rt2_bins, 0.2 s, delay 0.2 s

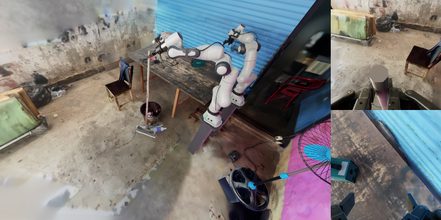R 629 -768 420, 42 -23 -88, -47 -88 1, 88. L 679 651 559, 64 44 -64, 52 -85 -6, 23. Camera -281 1294 1109, 47 -46 -75, -64 -77 8

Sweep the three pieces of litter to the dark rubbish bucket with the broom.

0 128 128 128 128 128 128 0 100 86 127 129 128 113 255
